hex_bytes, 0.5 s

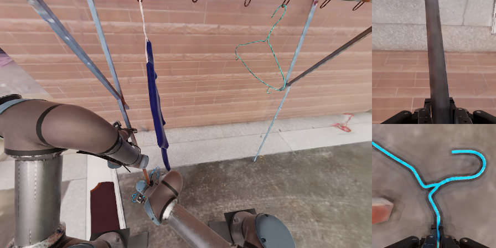R -292 1339 226, 0 100 0, 51 0 -86, 4. L -386 755 552, -14 65 74, -98 -1 -18, 28. Camera 1356, 4 77 64, 100 -5 0

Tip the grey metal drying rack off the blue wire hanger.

800800800800800800FED7B67CE7CC7E37F8820FFD
